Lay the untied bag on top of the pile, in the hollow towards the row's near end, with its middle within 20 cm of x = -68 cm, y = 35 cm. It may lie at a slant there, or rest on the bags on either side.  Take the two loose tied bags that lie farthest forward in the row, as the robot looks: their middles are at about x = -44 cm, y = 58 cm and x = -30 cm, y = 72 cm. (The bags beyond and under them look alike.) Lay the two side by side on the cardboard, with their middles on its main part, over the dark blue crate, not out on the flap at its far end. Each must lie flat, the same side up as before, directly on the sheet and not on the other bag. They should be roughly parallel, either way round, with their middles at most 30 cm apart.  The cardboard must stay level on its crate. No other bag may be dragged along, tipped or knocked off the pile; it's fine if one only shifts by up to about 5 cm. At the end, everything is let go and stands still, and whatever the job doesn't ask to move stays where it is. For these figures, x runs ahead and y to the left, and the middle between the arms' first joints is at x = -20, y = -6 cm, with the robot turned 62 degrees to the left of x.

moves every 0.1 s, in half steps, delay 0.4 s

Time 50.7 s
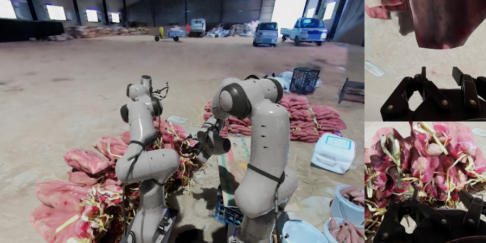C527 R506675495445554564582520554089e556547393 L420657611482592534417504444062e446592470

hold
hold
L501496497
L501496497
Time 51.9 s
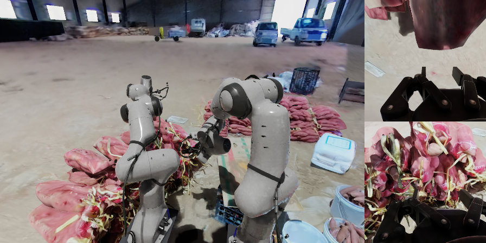C527 R506675495445554563582520554089e556547393 L420657611482592534417504445062e446592470

R498508505 L496516502
R497514511501502502500 L495532503496500502500
R494528522 L489560506495500503500
R491542533 L485584510494500506500
R492542534 L484574513495500507500
R489542543 L491566509494500506500
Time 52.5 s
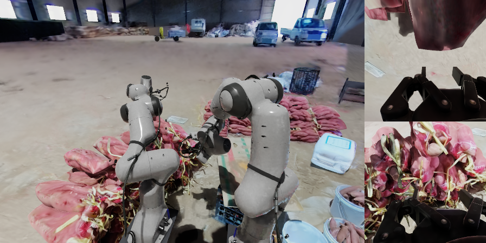C527 R506675495445554563582520554089e556547394 L420658610482593533417504445062e446592470

R488538548503504501500 L500552504491500505500
R485528547 L515536494488502502500
R484524545 L528524485483502498500
R486518540 L542522472479502495500
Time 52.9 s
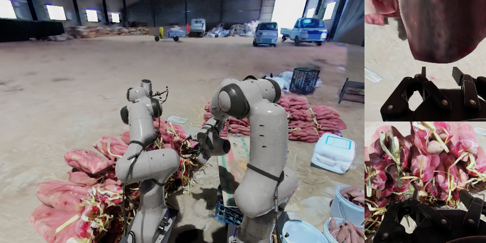C527 R505678496444554563581521555089e554549396 L419670608483594529417502444062e445596471

R486516537 L557522459475504491500
R488514532 L566524450473504488500
R489516526 L572524444471504484500
R492516523 L575524438468504483500
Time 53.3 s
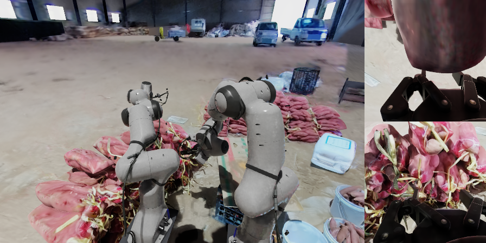C527 R504680499444554563581521554089e553550399 L420671607483595526418501443062e446598472

R493516520 L580524433467506482500
R493516520 L580524430467506482500
R493514520 L579524429467506482500
R493514516 L578524427467506482500
